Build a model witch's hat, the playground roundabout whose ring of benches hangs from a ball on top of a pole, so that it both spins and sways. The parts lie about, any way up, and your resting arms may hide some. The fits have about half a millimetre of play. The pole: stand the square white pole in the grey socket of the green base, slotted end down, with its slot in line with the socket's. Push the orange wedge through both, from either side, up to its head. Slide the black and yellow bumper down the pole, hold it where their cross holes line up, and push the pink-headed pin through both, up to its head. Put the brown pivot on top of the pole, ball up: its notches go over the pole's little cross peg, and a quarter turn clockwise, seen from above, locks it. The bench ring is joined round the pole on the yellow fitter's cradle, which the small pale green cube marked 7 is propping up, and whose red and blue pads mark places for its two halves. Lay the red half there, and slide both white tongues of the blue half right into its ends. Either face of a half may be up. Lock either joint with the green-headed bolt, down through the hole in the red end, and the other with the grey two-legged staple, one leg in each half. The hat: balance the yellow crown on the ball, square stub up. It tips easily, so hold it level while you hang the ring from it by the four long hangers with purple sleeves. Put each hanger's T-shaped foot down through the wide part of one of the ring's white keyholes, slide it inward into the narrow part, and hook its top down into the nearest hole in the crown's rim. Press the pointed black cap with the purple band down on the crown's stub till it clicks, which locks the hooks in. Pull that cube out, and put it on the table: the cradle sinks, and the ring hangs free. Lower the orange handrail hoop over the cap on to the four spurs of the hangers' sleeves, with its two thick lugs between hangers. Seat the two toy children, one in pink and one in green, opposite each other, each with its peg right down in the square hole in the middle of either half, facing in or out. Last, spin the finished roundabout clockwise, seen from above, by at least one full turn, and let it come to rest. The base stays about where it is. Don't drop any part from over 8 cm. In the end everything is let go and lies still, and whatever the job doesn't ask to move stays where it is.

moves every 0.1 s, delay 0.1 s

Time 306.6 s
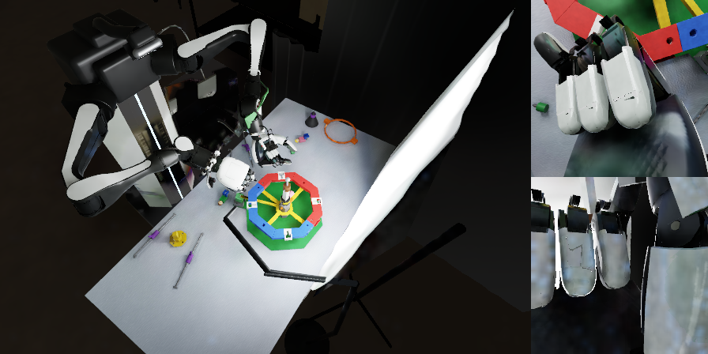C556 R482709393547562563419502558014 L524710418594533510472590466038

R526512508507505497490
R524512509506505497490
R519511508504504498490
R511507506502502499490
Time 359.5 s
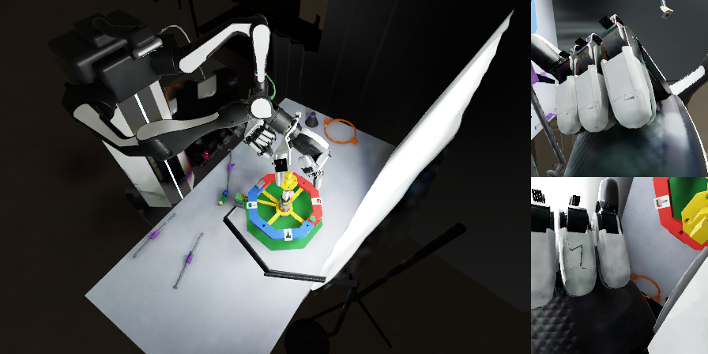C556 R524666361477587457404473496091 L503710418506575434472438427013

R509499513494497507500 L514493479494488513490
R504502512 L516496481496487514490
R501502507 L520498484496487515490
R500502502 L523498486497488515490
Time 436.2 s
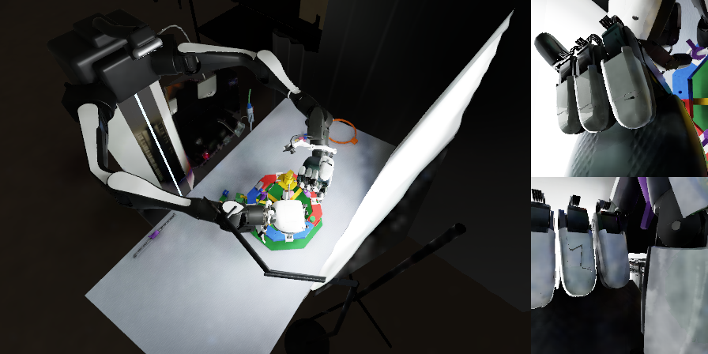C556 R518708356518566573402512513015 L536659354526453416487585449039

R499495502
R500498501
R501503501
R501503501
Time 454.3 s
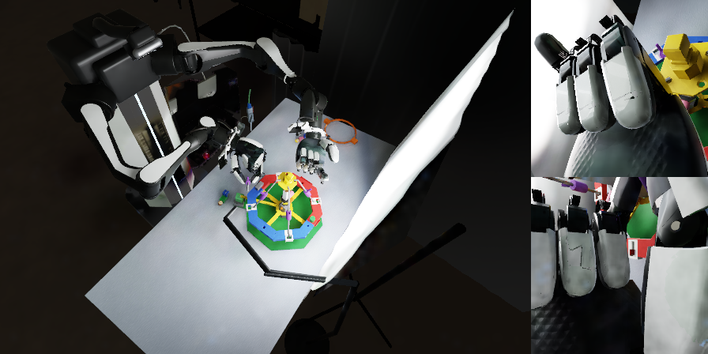C556 R487702387501568427400499497014 L544662370559477423469582452040

R536488523492499498490
R536492522492499498490
R524496517495499499490
R522498516494498499490
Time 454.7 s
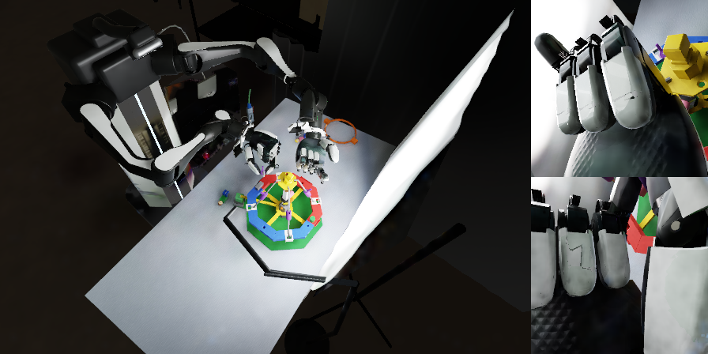C556 R499698393502559419400499497014 L544662370559477423469582452040

R524499515492498499490
R524500514492498499490
R520503514494498499490
R515503512495498500490
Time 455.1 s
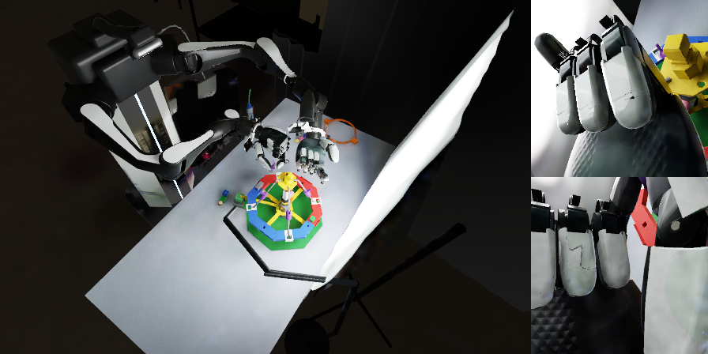C556 R508696397504551414400500495014 L544662370559477423469582452040

R511505508496499500490
R508507505
R506508503498499500490
R505507503497499500490
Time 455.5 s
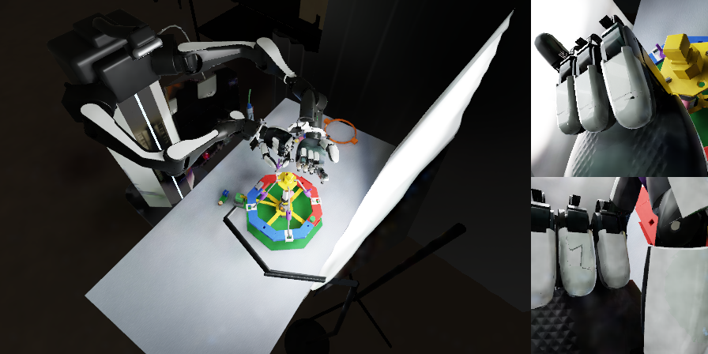C556 R512698399506546412400500494014 L544662370559477423469582452040

R504506503
R504507503498500500490
R505505503
R503504503
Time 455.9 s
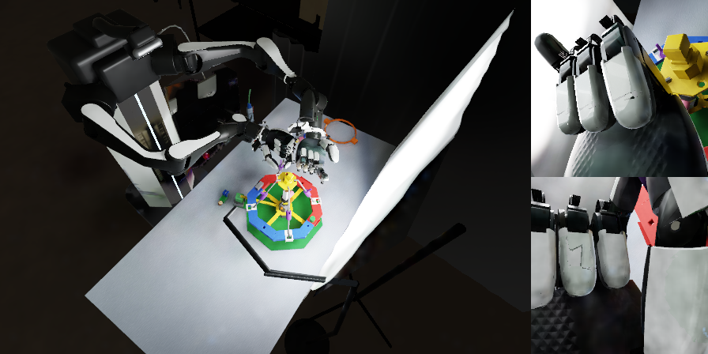C556 R514700399506543410400500493014 L544662370559477423469582452040

R501501502
R500499502
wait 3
R500501500500499499490
R500502500501498499490
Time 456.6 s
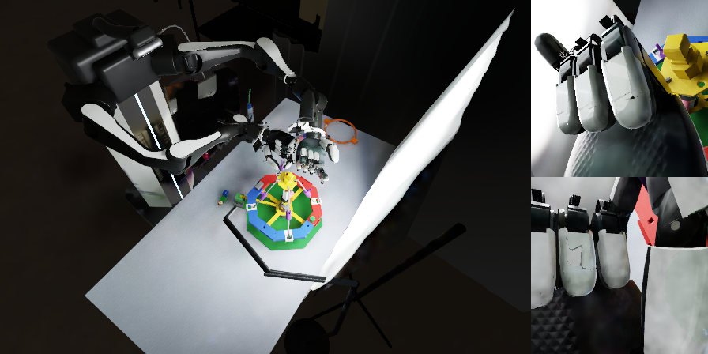C556 R514701399506543410400500493014 L544662370559477423469582452040

R500504499501497500490
R500504499500497500490
R500504498500498499490
R500504498501498499490
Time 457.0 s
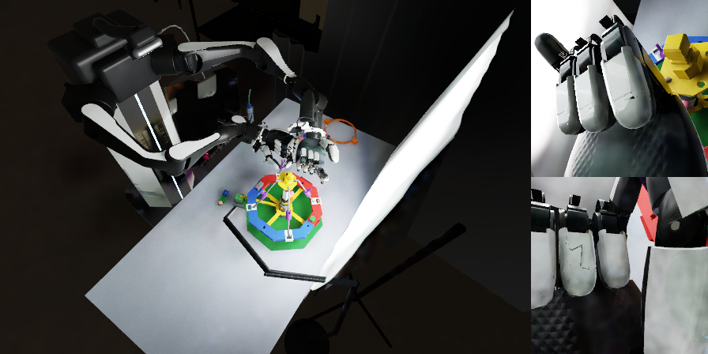C556 R515702400510544411401501489014 L544662370559477423469582452040

R500506499
R500507500
R500506500
R500507499
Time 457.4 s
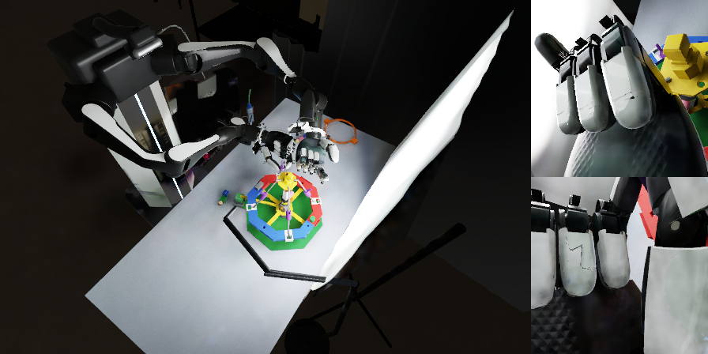C556 R515703400512544411401502488014 L544662370559477423469582452040

R500507499
R500508500501500500490
R500509500
R501504498502499501490
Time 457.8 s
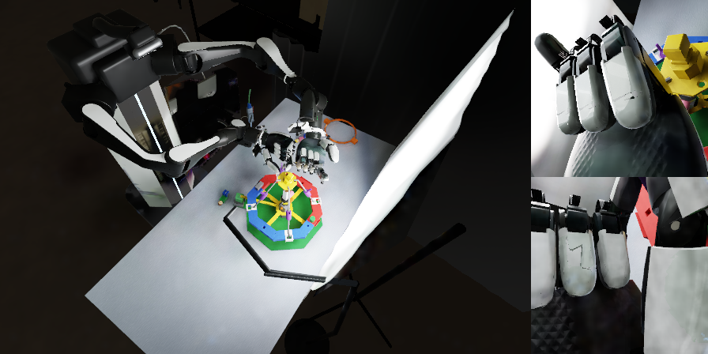C556 R515706399512545412401503488014 L544662370559477423469582452040

R501500497503498501490
R501498496503498500490
R501497494502498500490
R501497495502498500490
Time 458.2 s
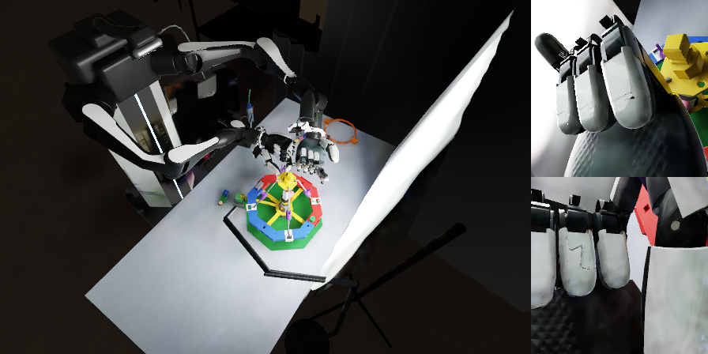C556 R515707399514548413401502485014 L544662370559477423469582452040

R501498495503498500490
R501501497
R500503498
R500504499
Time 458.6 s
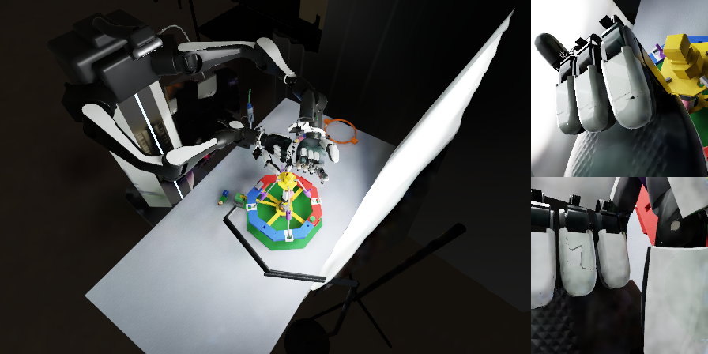C556 R515707398516550415401503483014 L544662370559477423469582452040

R500505500
R500504500
R500502500
hold
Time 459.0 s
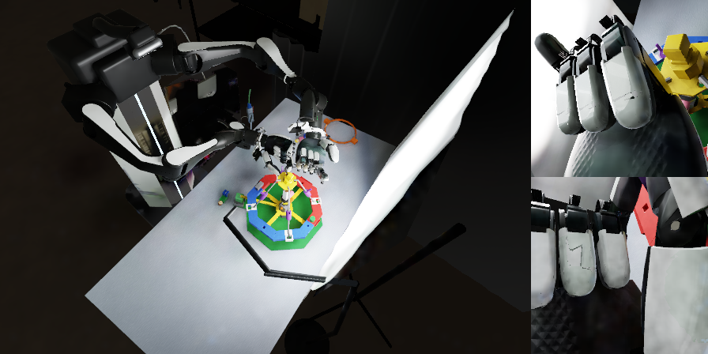C556 R515708398515551415401503484014 L544662370559477423469582452040

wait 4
R500499500
R501499500
R501501501
R500503500
R500504500
R500504500
